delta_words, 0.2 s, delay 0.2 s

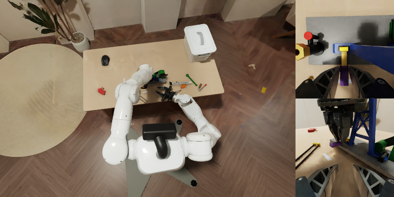R 74 1242 516, -82 28 49, 51 1 86, 34. L -30 1234 555, -3 99 9, 99 2 16, 16. Camera 1280, 0 94 33, 100 0 0

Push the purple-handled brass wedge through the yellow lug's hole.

R right 0 open 1 L left 1 away 12 tipaway 0 close 16
